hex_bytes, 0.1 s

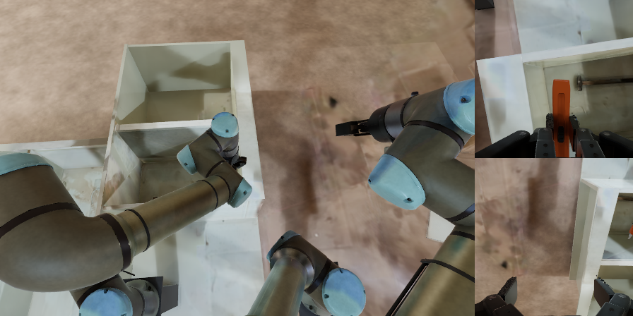R 300 538 336, -5 90 44, -100 -1 -9, 88. L -38 882 380, 0 100 0, -100 0 8, 20. Camera 1402, -1 90 43, 100 1 0

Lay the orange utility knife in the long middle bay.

8008008008008008000008328F976B7FD80581FFF7
